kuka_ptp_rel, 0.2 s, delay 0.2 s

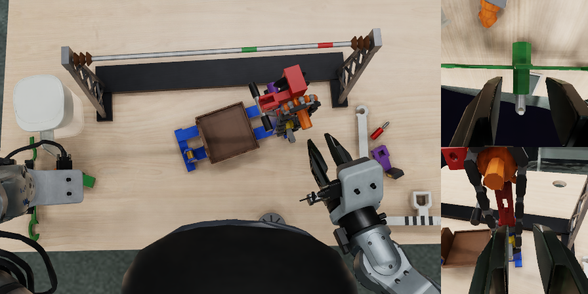R joints 1 -46 43 -15 32 -19 -19, 237 -114 163, 90 34 -26, 33 -94 -8, 19. L joints -71 72 -123 8 -31 25 -12, 178 330 37, 6 24 -97, -99 -8 -8, 38. Camera 109 20 821, 18 0 -98, 2 -100 0

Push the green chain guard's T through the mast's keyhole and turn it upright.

R: GRIP(19.0)
L: PTP_REL {A1 0.51, A2 -0.60, A3 0.13, A4 0.87, A5 -0.15, A6 -0.32, A7 0.09}
L: GRIP(38.7)
